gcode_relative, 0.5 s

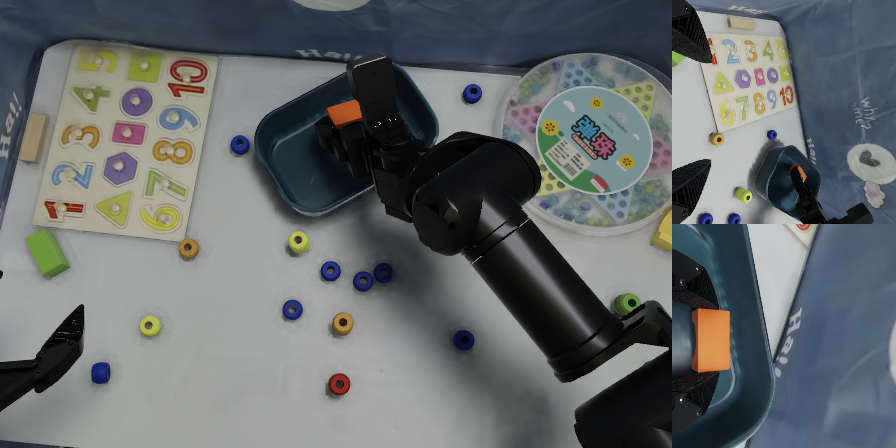R 582 34 34, 63 29 -72, 41 -91 -1, 60. L 267 333 222, 78 -22 -59, -28 -96 -2, 92. Camera 193 16 878, 25 2 -97, 10 -100 0

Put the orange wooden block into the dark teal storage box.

T1 G91 G1 X-0.1 Y-0.1 Z-8.9 A0.0 B0.0 C0.3 S73.2
